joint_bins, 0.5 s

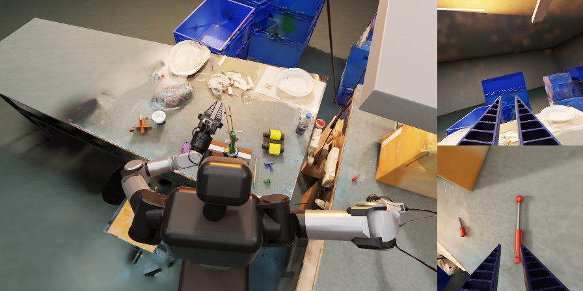R joints 134 -102 -73 -82 -22 -11 65, 186 -753 80, 39 -43 -81, -92 -19 -34, 31. L joints -49 43 -55 -110 -66 52 -7, 533 22 357, 81 -35 46, -30 -94 -19, 22. Camera -172 -22 1221, 49 3 -87, 8 -100 1

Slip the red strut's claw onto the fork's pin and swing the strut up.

128 120 127 145 187 122 196 79 128 128 128 128 128 128 128 54
